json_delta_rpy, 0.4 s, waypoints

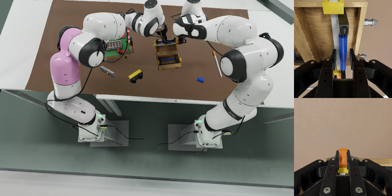R 545 -188 58, 1 -1 -100, -98 -19 -1, 16. L 537 -87 70, 6 -33 -94, 98 19 -1, 28. Camera -195 18 1042, 30 1 -95, 5 -100 1

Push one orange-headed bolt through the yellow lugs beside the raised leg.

{"right": {"position": {"x": 0.0, "y": 0.0, "z": 20.0}, "rotation": {"roll": 0.7, "pitch": 0.1, "yaw": -0.1}, "grip": 0.34}, "left": {"position": {"x": -11.0, "y": 19.4, "z": 60.0}, "rotation": {"roll": 0.1, "pitch": -0.6, "yaw": 0.0}}}
